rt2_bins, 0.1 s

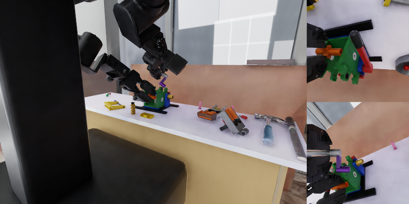R 237 -84 184, 81 31 -49, -58 40 -71, 13. L 231 -31 73, 72 -32 -61, 63 -4 77, 16. Camera -368 -459 231, 80 55 -25, 57 -82 0

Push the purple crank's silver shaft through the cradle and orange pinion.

0 128 128 128 128 128 128 255 129 128 127 128 128 128 255
